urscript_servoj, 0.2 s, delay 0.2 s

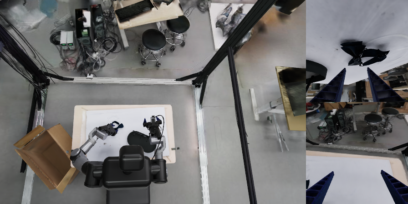R joints 1 -8 0 -121 -14 55 -95, 449 -217 241, 83 13 -55, 15 -99 -1, 103. L joints -27 38 -44 -83 54 41 -65, 390 106 72, 29 -40 -87, 83 56 1, 49. Camera 13 8 2152, 29 -13 -95, -4 -99 12
servoj([0.0233, -0.1433, 0.0078, -2.1112, -0.2432, 0.9684, -1.6562]) # right
rq_move(0) # right
servoj([-0.4710, 0.6664, -0.7701, -1.4440, 0.9493, 0.7240, -1.1303]) # left
rq_move(135) # left

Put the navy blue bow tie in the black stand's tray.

servoj([-0.4913, 0.6355, -0.7727, -1.4058, 0.9238, 0.7447, -1.1592]) # left
rq_move(142) # left
